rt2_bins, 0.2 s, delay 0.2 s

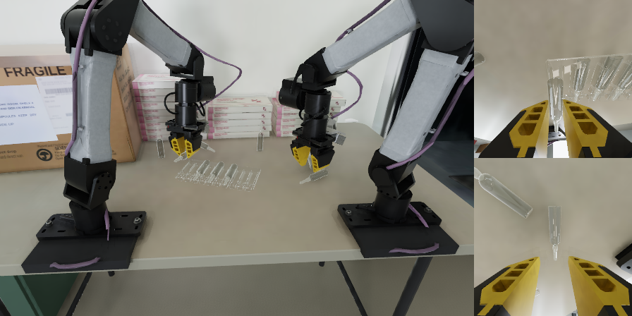R 166 -183 53, -3 -1 -100, -85 -53 3, 40. L 238 146 58, -18 7 -98, -36 -93 0, 17. Camera -454 42 411, 88 -5 -47, -5 -100 0

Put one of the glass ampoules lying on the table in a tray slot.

0 128 128 128 128 127 127 147 128 128 128 128 128 128 248
